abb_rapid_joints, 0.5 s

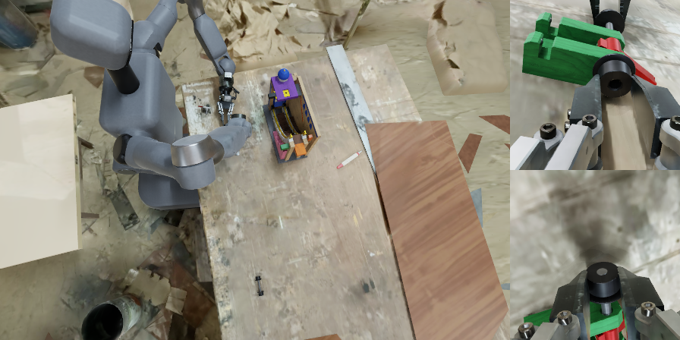R joints -110 -67 60 118 -88 25 31, 275 -56 23, -25 25 -93, -96 2 27, 21. L joints -29 -29 110 -108 -72 -28 39, 275 39 19, -7 -97 -25, -97 1 26, 21. Camera 379 -507 1088, 3 26 -96, 100 -8 1
T_ROB_R: MoveAbsJ [-109.8,-66.8,59.8,117.7,-88.2,24.8,31.1], vmax, fine, tool0;
T_ROB_R: g_MoveTo 21.5;
T_ROB_L: MoveAbsJ [-29.1,-28.6,109.9,-108.4,-71.7,-28.4,38.6], vmax, fine, tool0;
T_ROB_L: g_MoveTo 21.1;

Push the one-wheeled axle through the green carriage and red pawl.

T_ROB_R: MoveAbsJ [-110.0,-69.2,60.6,117.2,-85.8,24.3,30.2], vmax, fine, tool0;
T_ROB_R: g_MoveTo 0.0;
T_ROB_L: MoveAbsJ [-29.1,-28.6,109.9,-108.4,-71.7,-28.5,38.6], vmax, fine, tool0;
T_ROB_L: g_MoveTo 0.0;
